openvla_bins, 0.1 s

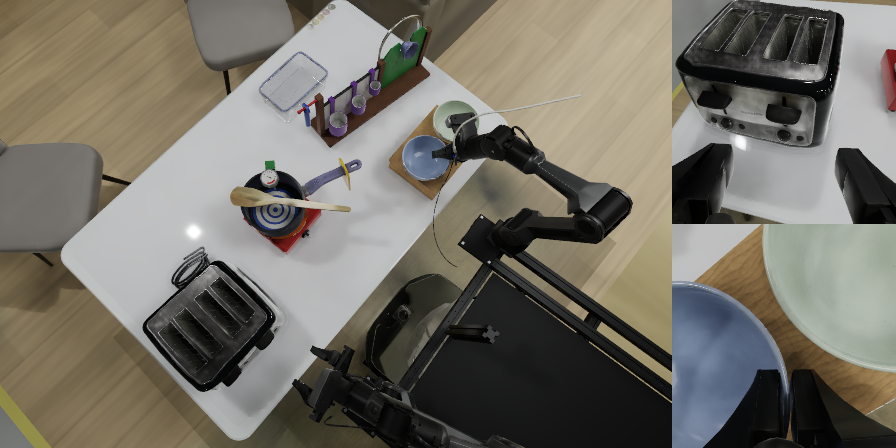R 307 -199 1098, -26 -6 96, 95 -21 24, 3. L -61 314 863, -77 -22 60, 48 -83 30, 60. Camera 1154, 0 -25 -97

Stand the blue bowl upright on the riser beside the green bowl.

128 128 128 128 128 128 0 128 128 128 128 128 128 178
